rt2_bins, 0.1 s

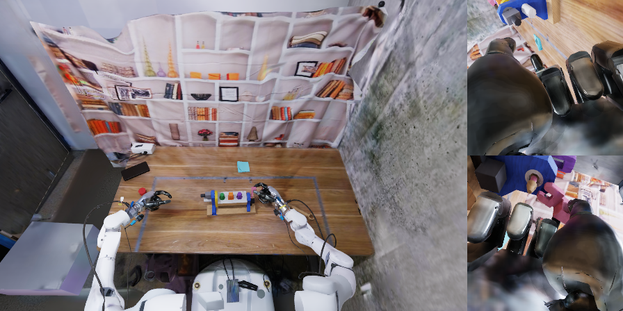R 597 -116 149, 20 88 44, -91 0 41, 18, tips 44 -153 236, 45 -179 235, 36 -146 143, 59 -145 137, 72 -151 119. L 523 336 187, -2 -98 -21, 82 10 -56, 29, tips -44 154 224, -43 193 222, -21 159 126, 2 160 127, 18 171 111. Camera -65 37 1289, 62 -3 -78, -2 -100 2

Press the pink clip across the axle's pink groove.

0 128 128 128 128 128 128 255 128 128 128 128 128 128 128 128 128 128 128 128 128 128 128 128 128 128 128 128 128 173 128 128 128 128 128 128 128 128 128 128 128 128 128 128 128
